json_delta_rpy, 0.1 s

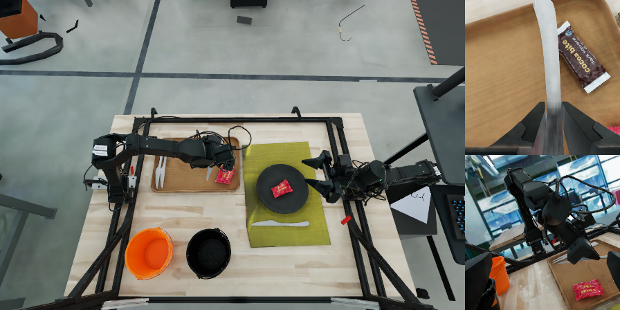R 15 -224 236, 16 98 15, 92 -10 -37, 80. L 152 90 74, 49 -13 -86, -31 -95 -3, 11. Camera -254 5 919, 44 1 -90, -1 -100 -2

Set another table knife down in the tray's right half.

{"left": {"position": {"x": -0.4, "y": 15.4, "z": -9.5}, "rotation": {"roll": -0.7, "pitch": -2.1, "yaw": 4.1}, "grip": 0.00}}
